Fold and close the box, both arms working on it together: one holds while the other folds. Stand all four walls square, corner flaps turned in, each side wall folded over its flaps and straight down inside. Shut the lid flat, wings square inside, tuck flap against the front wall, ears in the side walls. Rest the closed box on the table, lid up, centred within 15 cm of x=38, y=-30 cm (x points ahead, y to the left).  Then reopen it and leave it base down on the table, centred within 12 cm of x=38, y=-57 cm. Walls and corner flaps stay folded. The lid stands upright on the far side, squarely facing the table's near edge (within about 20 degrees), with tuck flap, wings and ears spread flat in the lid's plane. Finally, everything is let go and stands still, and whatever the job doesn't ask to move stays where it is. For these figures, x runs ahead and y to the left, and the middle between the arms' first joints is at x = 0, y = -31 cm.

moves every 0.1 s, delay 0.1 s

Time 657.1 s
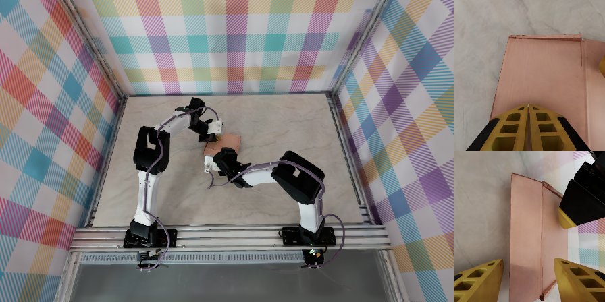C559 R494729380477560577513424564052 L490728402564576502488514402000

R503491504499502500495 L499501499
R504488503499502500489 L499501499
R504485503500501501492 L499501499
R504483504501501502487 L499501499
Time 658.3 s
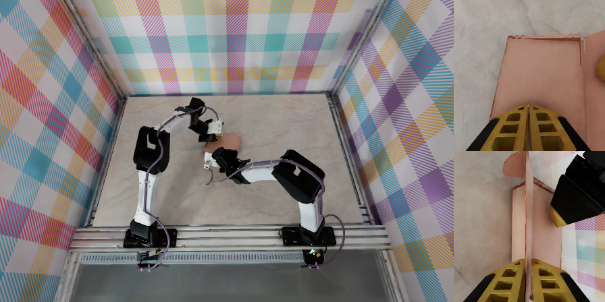C559 R495727383481560577513423563002 L490728402564576502488514402000

R499497496499498502500 L499496499
R499497496499498502500 L500494500
R499497496499498502500 L500493500
R499497496499498502500 L500488500
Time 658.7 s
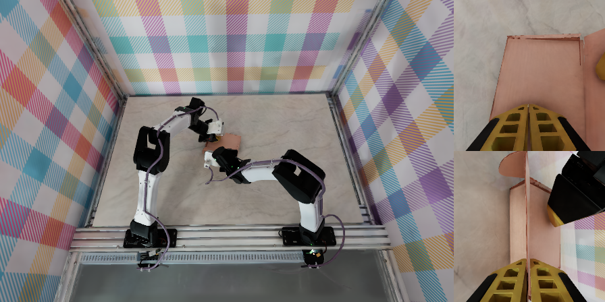C559 R495727383481560578514423563001 L490728402564576502487513402000

R499497496499498502500 L500484501
R499497496499498502500 L500479502
R499497496 L501474505
R500497496 L492475507500499490500
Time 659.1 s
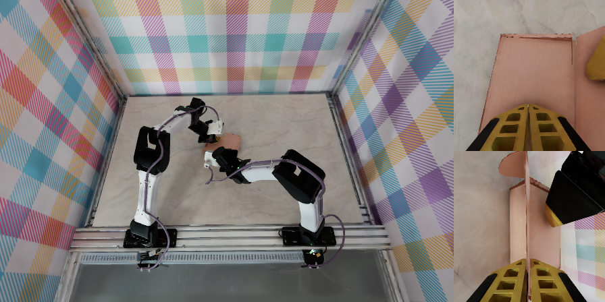C559 R495727383480560577514424563001 L489728399561579498487508401000

R500497497 L483475509499498482500
R500497499 L476476509497497475500
R500497500 L470478509496496472500
R500497501 L480476509499498475500
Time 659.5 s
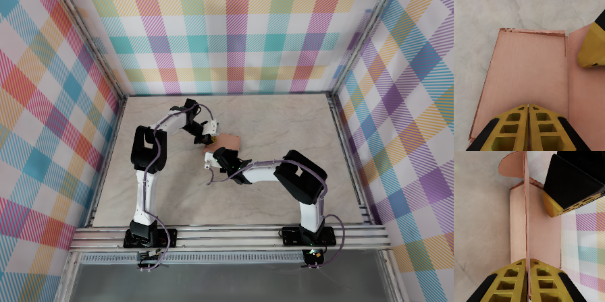C559 R495727382479561576514425564001 L483728399568573495491501400000

R500497501 L487476507500499476500
R500498501 L492478505501500477500
R500498501 L491481503500500478500
L488482505500499481500
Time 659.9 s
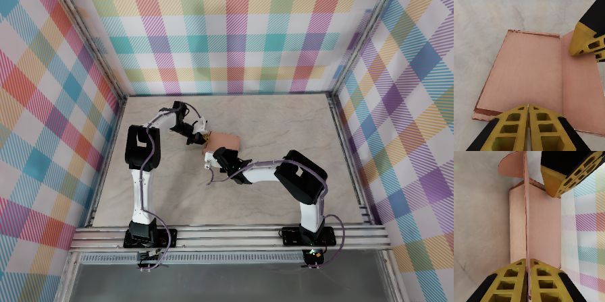C559 R495727382478561576514425564001 L478726399579561493494497400000

L490481508501499484500
L495483507503496481500
L499484506504493477500
L499484508506492478500
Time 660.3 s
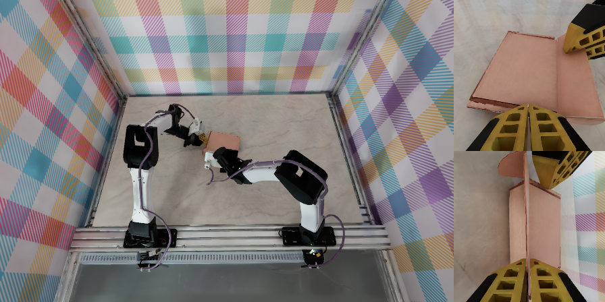C559 R495726382478561576514425564001 L476727397588547493495493400000

L495486510506489480500
L494489513507488482500
L494489513507489485500
L495489515506492491500
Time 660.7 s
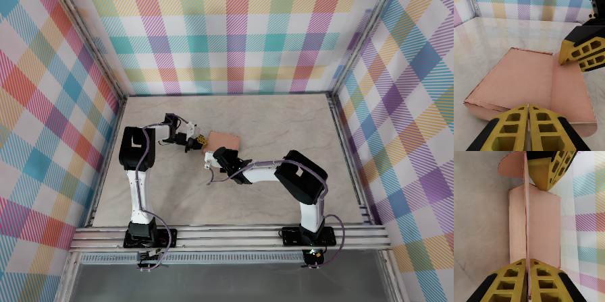C559 R495726382478561576514425564001 L476727395595531500502494400000

L495489516505494496500
L495490515506495499500
L495490514506496500500
L494490514507496501500
